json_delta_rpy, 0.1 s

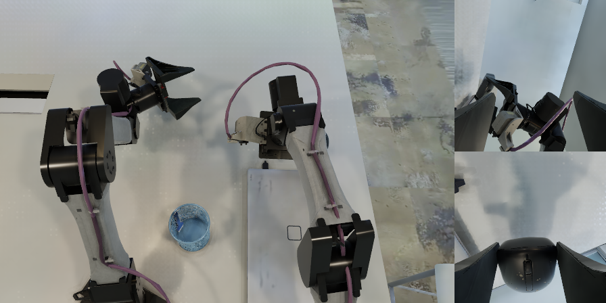R 502 73 60, 33 18 -93, 85 38 37, 63. L 479 342 153, 88 -48 -4, 17 22 96, 86. Camera 41 16 807, 42 22 -88, 46 -89 0

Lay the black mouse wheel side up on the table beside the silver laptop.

{"right": {"position": {"x": 0.0, "y": 0.0, "z": -2.4}, "rotation": {"roll": -0.2, "pitch": 0.1, "yaw": 0.0}, "grip": 0.25}, "left": {"grip": 1.00}}
